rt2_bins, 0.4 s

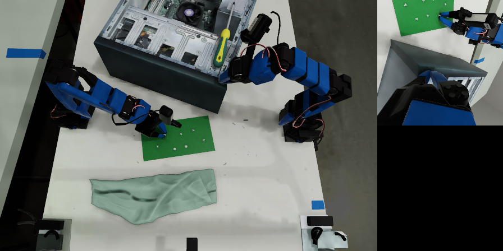R 35 -66 183, 8 64 -76, -15 76 63, 0. L -40 62 16, -9 -53 -84, -90 40 -16, 5. Camera -266 5 678, 34 -2 -94, 5 -100 4

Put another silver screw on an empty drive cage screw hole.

0 128 128 128 128 128 128 255 138 131 176 119 130 133 255
